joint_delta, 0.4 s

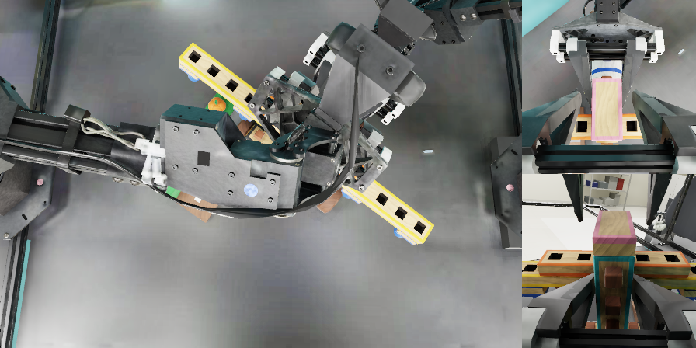R joints -41 21 30 -92 -96 29, 58 -76 191, -82 57 5, 57 81 17, 31. L joints -10 28 -30 41 81 -63, 43 -81 265, 61 -28 -74, -57 -81 -15, 50. Camera -167 -22 774, 25 5 -97, 3 -100 -4

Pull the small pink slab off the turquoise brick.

R500500500500500500469 L507516507496491502501
